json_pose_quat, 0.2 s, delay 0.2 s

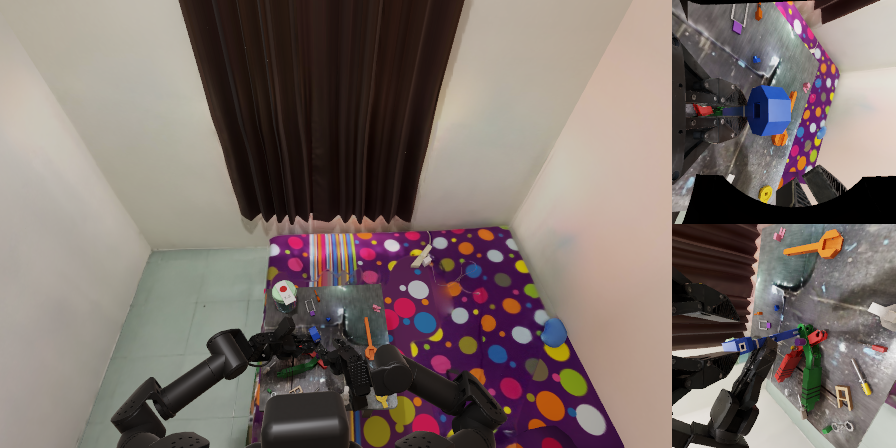R 382 -42 221, 60 32 -73, -40 91 7, 39. L 432 -1 120, 29 -77 -57, -90 -42 11, 13. Camera -40 -46 1335, 65 -2 -76, 0 -100 2
{"right": {"position": [0.382, -0.042, 0.221], "rotation": [0.350, -0.178, 0.914, 0.105], "gripper": 0.039}, "left": {"position": [0.432, -0.001, 0.120], "rotation": [0.288, 0.761, -0.456, 0.362], "gripper": 0.013}}

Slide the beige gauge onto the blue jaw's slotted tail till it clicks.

{"right": {"position": [0.377, -0.036, 0.221], "rotation": [0.359, -0.187, 0.908, 0.104], "gripper": 0.040}, "left": {"position": [0.431, -0.001, 0.120], "rotation": [0.288, 0.761, -0.456, 0.361], "gripper": 0.000}}
